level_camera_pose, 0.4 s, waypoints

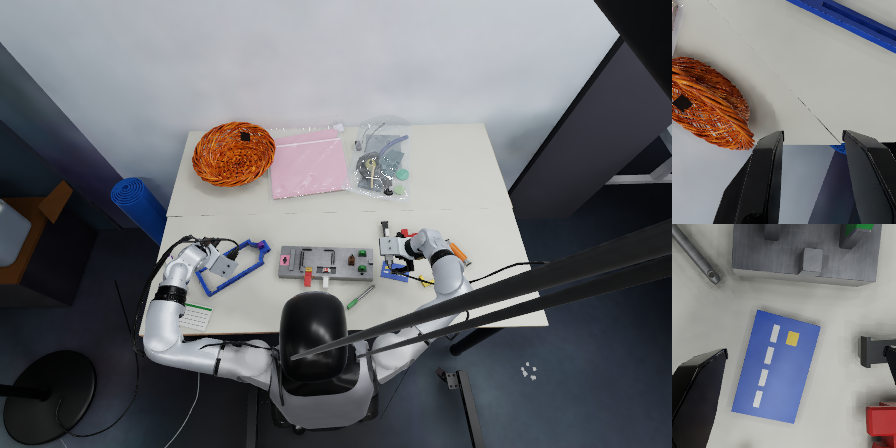R 148 960 420, -43 90 9, -4 -12 99, 76. L -357 873 424, -9 82 57, -59 42 -69, 28. Camera 1046, -1 87 49, 100 2 0
R537740355457590509496488599076 L411718356491582557441542431028

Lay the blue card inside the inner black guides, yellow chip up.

R549747352453587512524500597076
